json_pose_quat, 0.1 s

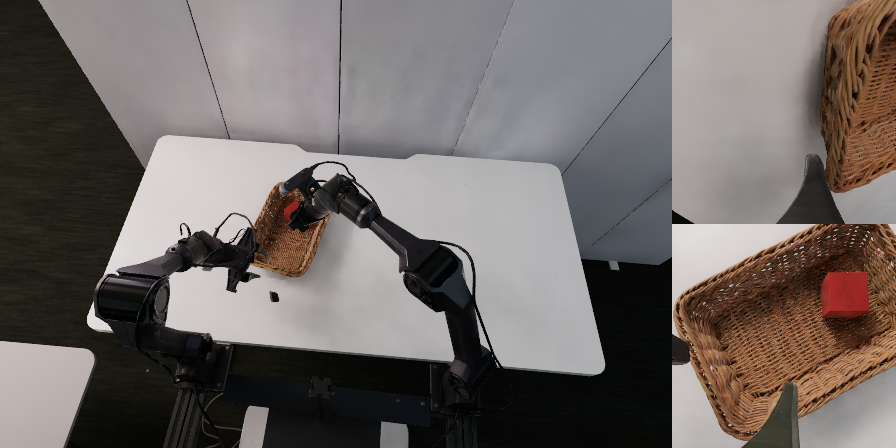R 355 86 211, 29 33 -90, 75 -66 -1, 73. L 243 211 117, 25 -41 -88, 91 -22 36, 52. Camera -193 -22 1116, 50 3 -87, 9 -100 1
{"right": {"position": [0.355, 0.086, 0.211], "rotation": [0.095, -0.888, -0.400, -0.205], "gripper": 0.073}, "left": {"position": [0.243, 0.211, 0.117], "rotation": [0.248, 0.781, 0.573, -0.020], "gripper": 0.052}}

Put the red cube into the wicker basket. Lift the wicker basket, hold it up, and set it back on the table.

{"done": true}
